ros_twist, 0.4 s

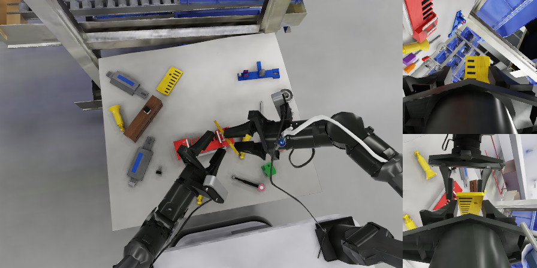R 290 -23 181, 22 82 -53, 46 39 80, 43. L 296 21 141, 71 -69 -14, 50 37 78, 56. Camera 161 84 750, 27 -6 -96, -19 -98 1

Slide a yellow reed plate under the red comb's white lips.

right_twist: {linear: {x: -0.002, y: 0.001, z: -0.001}, angular: {x: 0.00, y: 0.00, z: 0.01}}
right_gripper: {position: 0.000}
left_twist: {linear: {x: -0.006, y: -0.008, z: 0.001}, angular: {x: 0.00, y: -0.03, z: -0.03}}
left_gripper: {position: 0.055}
